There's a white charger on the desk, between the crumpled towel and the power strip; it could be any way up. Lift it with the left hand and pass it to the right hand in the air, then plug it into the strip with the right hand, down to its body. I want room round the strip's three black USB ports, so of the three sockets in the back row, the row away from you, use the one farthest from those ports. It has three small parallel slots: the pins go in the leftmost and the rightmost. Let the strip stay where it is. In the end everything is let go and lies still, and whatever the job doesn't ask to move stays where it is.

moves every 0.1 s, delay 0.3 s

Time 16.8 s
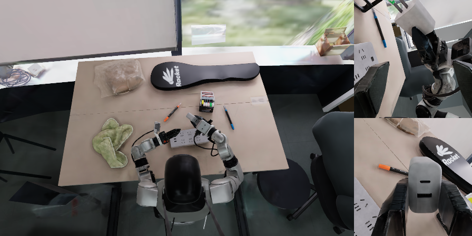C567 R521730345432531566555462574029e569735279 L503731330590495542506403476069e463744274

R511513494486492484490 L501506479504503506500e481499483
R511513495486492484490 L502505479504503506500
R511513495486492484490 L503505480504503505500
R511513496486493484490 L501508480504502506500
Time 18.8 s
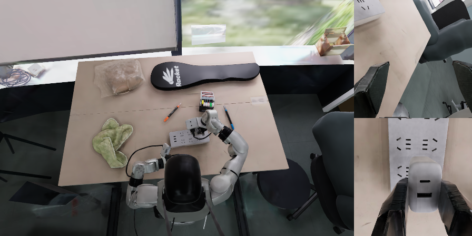C567 R529746334477597493482503598029e566703302 L510741299595521524530419451069e450743254

R502496507502504501490 L498510496501500504500
R502495507502504501490 L497508498500499503500
R501495506502503501490 L497507500499498502500
R500495505502502502490 L497505500499498502500
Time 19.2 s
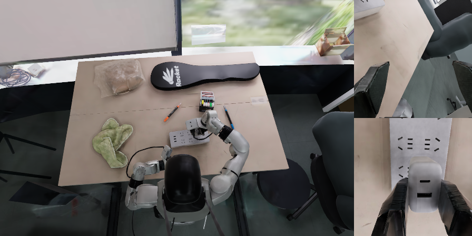C567 R529747334477597492481504598029e566700302 L511743297594523523532421448069e450743252

R500495505502502502490 L497505501499498502500
R500495504e501494500 L497505501499498502500
R501497503e500494500 L497504501
L497504501
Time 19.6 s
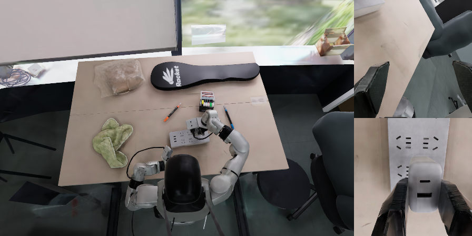C567 R529746334477597493482503598029e566700302 L511744296594524523533422447069e450743252

R501502499 L497502501
L498501501
hold
hold
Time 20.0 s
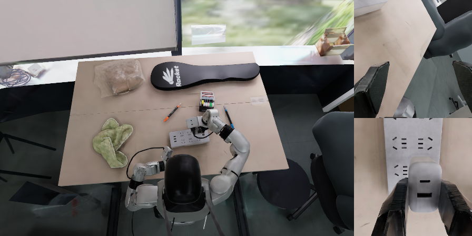C567 R529745336475597495484501599029e566699302 L510745296594526523534422448069e450742251

hold
hold
hold
L499500502502496498500
